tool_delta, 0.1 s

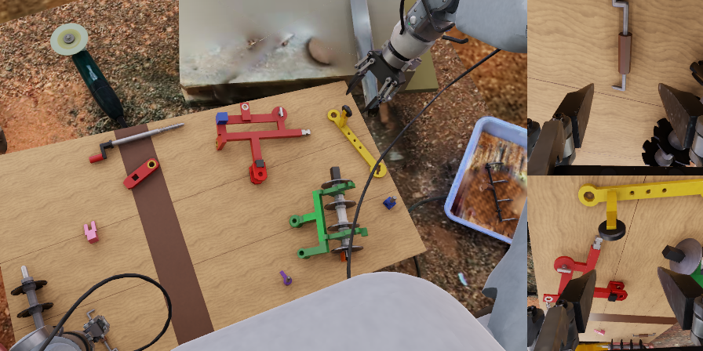R 200 945 486, -42 86 -28, 55 0 -83, 54. L -347 1026 17, -15 97 20, -80 0 -60, 55. Camera 1213, 0 95 32, 100 0 0

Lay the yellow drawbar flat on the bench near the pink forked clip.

R536492530500502499502 L500500500500500500501
